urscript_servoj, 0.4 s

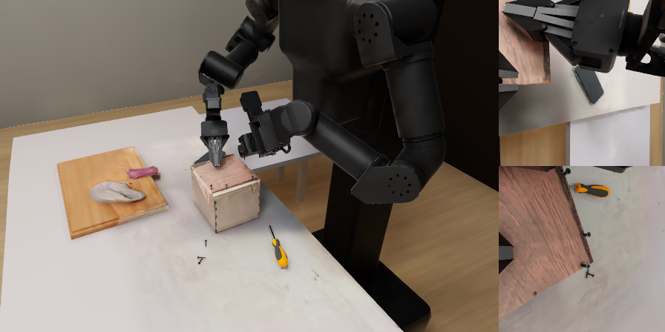R joints 29 -52 13 -138 -6 39 34, 238 -142 165, 23 61 -76, 93 -36 0, 0. L joints -1 28 -60 -136 -19 56 -44, 162 -105 198, -3 -74 -67, -100 3 0, 6. Camera 597 752 749, -39 -75 -53, -89 47 0
servoj([0.5008, -0.9019, 0.2286, -2.4045, -0.1038, 0.6755, 0.5978]) # right
rq_move(255) # right
servoj([-0.0134, 0.4940, -1.0469, -2.3817, -0.3331, 0.9714, -0.7756]) # left
rq_move(241) # left

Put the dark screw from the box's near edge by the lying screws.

servoj([0.5023, -0.9011, 0.2287, -2.4050, -0.1037, 0.6858, 0.5954]) # right
servoj([-0.0202, 0.4962, -1.0453, -2.3952, -0.3338, 0.9821, -0.7866]) # left
rq_move(255) # left
